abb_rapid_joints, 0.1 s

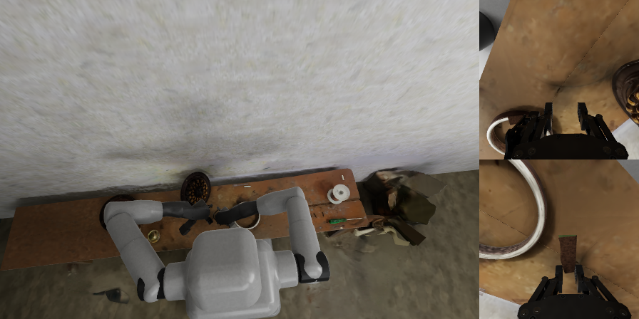R joints 57 7 -113 -86 -60 -28 55, 257 48 66, 10 10 -99, -63 78 2, 17. L joints -75 36 121 -109 76 -49 -35, 262 133 117, 1 -3 -100, 84 54 0, 33. Camera 43 -36 1393, 39 -3 -92, -10 -100 -1
T_ROB_R: MoveAbsJ [57.4,7.3,-112.5,-86.2,-59.6,-28.0,55.0], vmax, fine, tool0;
T_ROB_R: g_MoveTo 16.6;
T_ROB_L: MoveAbsJ [-74.9,36.5,121.2,-108.5,76.0,-48.7,-35.2], vmax, fine, tool0;
T_ROB_L: g_MoveTo 32.9;

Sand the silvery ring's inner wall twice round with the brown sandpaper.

T_ROB_R: MoveAbsJ [59.8,10.6,-114.0,-88.7,-63.8,-33.3,50.6], vmax, fine, tool0;
T_ROB_R: g_MoveTo 0.0;
T_ROB_L: MoveAbsJ [-74.5,31.3,119.9,-105.3,76.2,-49.7,-34.2], vmax, fine, tool0;
T_ROB_L: g_MoveTo 33.3;
